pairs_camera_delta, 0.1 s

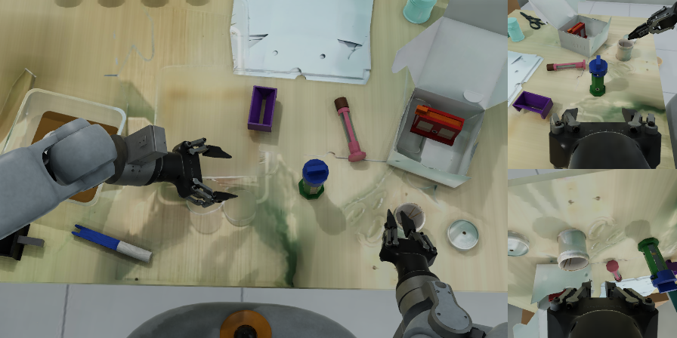R 252 81 1178, -1 -57 82, -98 -14 -12, 22. L -40 13 1162, 70 12 70, 15 94 -31, 72. Camera 1251, 0 -32 -95

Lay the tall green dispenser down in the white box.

R: position x=-33 y=+3 z=+12 rotation rx=+4.0 ry=+0.7 rz=-2.6 grip=+11 | L: position x=+0 y=+0 z=+0 grip=+1
